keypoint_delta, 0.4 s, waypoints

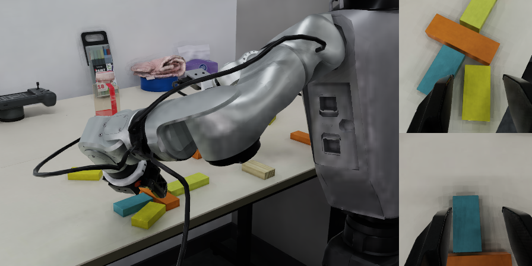R -5 338 999, -43 72 54, 78 -2 63, 42. L -79 338 679, 27 72 63, 93 -2 -37, 42. Camera 386, 0 34 94, 100 0 0

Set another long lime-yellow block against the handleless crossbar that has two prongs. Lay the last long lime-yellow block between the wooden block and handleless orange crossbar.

R531465545539509535569511498 L531474561427491552410490493
